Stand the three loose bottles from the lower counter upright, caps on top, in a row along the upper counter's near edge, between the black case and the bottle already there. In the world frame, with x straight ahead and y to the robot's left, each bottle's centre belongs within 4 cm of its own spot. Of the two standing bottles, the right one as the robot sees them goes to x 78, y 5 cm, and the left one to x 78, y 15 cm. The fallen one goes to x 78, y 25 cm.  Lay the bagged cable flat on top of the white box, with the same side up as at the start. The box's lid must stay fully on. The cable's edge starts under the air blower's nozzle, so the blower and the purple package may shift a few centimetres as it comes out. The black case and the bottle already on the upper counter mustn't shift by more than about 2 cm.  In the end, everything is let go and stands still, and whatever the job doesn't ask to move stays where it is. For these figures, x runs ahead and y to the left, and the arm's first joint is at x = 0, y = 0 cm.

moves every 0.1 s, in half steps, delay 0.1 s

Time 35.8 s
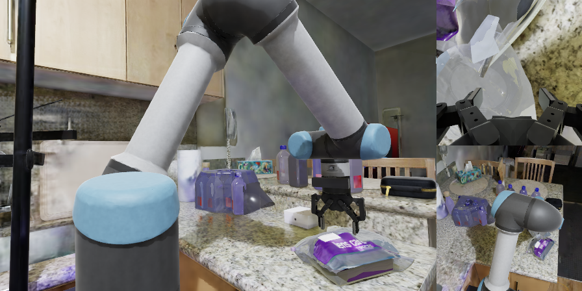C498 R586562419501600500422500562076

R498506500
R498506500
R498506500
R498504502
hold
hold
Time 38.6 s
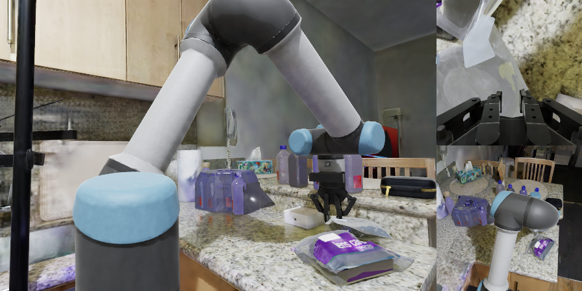C498 R589558430500600500422500562020

R503460506
R503460506
R503462506
R503466506
R504478504
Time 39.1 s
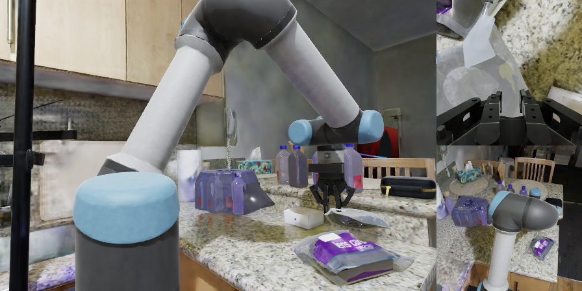C498 R589551431499600500422500562020

R502488502
R502492500
R502494500
R502494500
R502494500
R502496500
hold
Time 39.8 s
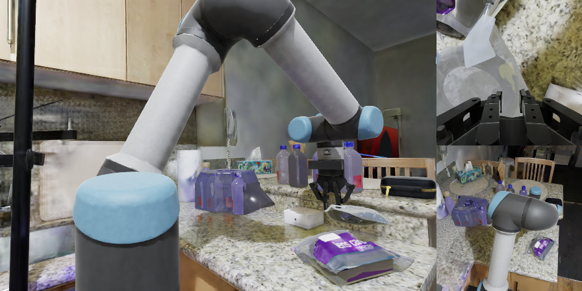C498 R589549431500600500422500562020

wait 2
R498498502500496500490
R491500509500488500490
R480500520500474500490
R469500529500460500490
R460502538500450500490
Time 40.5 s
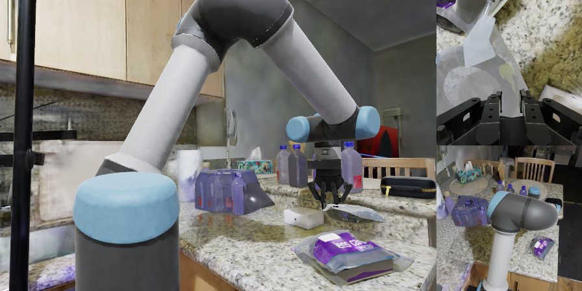C498 R587549433500600500416500554020

R452502543500442500490
R447502546500436500490
R443504546500432500490
R440504545500432500490
R440504543500434500490
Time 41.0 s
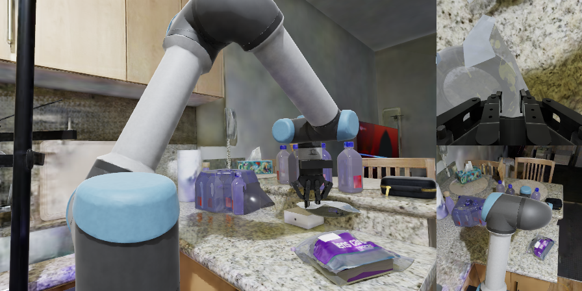C498 R577549443500600500400500508020

R444502540500436500490
R450502537500444500490
R455502531500452500490
R464502522500464500490
R477502512500476500490
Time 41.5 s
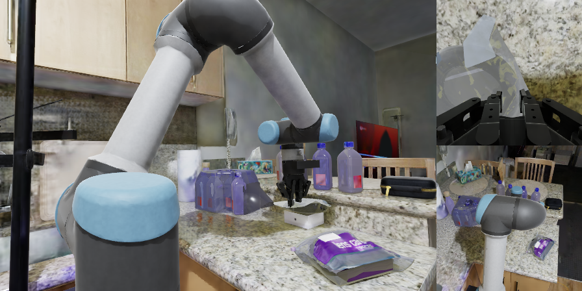C498 R565549451500600500407500464020

R488502505500490500490
R496502502
hold
hold
R496502500
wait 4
R502506502
R505514506
R507518507
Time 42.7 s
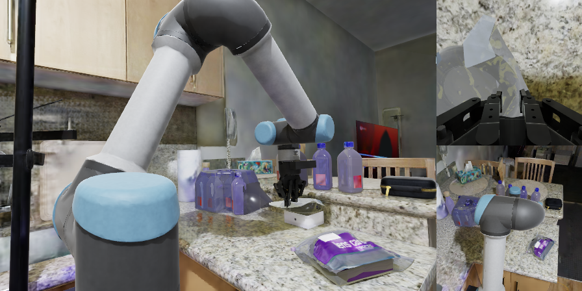C498 R563550452500600501410500457020

R505512506
R502506502
hold
hold
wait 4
R500502500500500500540
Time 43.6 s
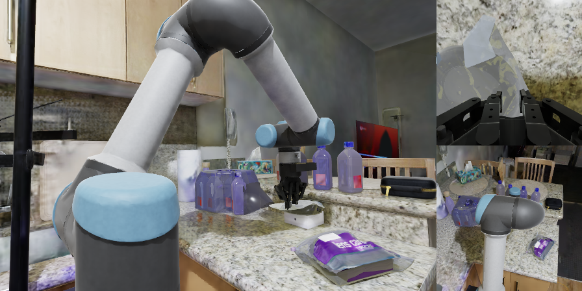C498 R564551453500600501410500457020

R500500500500500500540
R500488498498500502540
R500478496498500502540
R499468494500500500540
R499464492500500500531
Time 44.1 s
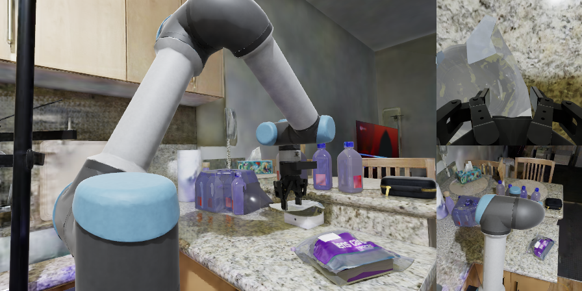C498 R564550453499600500410499457059

R499462492500500500520
R499472494500500500508
R499472494
R499468492
R499460490
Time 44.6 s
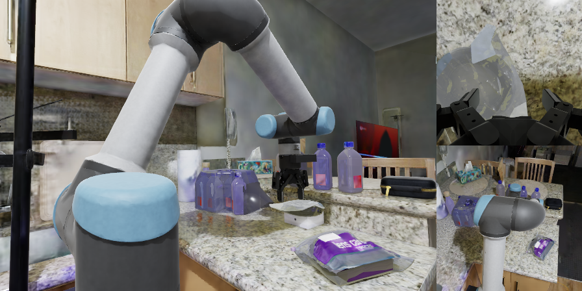C498 R563544452499600500410499457085

R501460492
R501460492
R501470494
R502482496
R502490498
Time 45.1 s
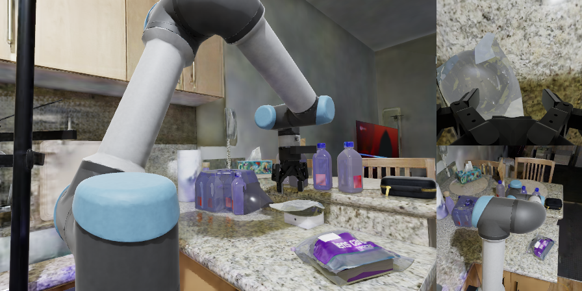C498 R563537450499600500410499457085

R502492498
R502492498
R502494498
R502494500
R500496500
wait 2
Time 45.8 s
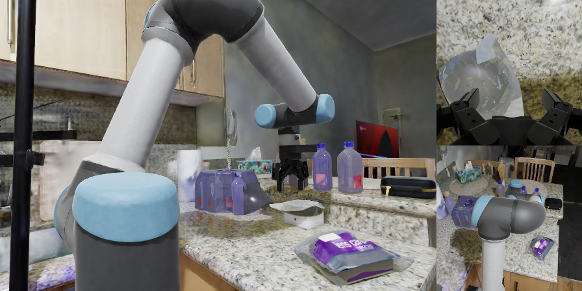C498 R563536450499600500410500457085

hold
hold
hold
hold
hold
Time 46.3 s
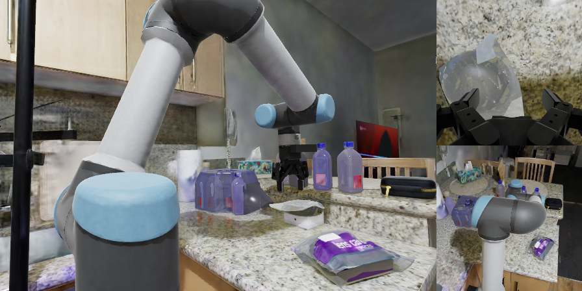C498 R563536450500600500410500457085

hold
hold
hold
hold
hold
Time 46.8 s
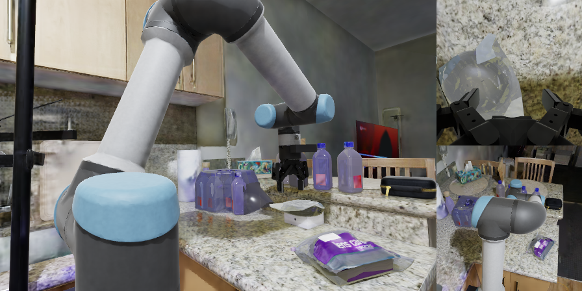C498 R563536450499600500410500457085

hold
hold
hold
hold
hold
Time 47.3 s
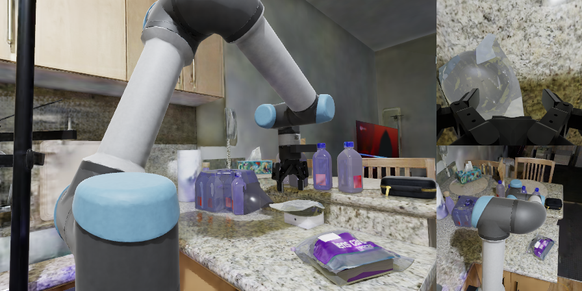C498 R563536450499600500410500457085

done
